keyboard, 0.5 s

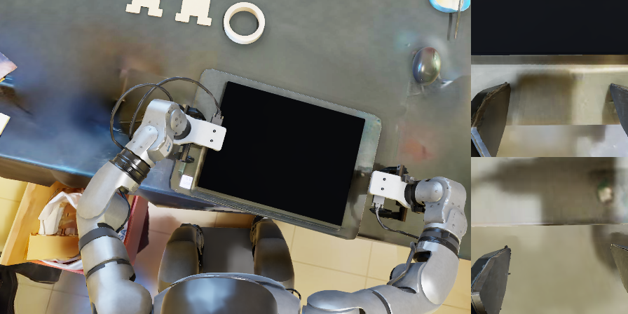R 358 850 36, -31 95 7, 25 1 97, 79. L -53 837 148, 29 95 -9, -27 -1 -96, 80. Camera 868, 4 99 13, 100 -4 0

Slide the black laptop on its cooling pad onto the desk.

L> a6 s19
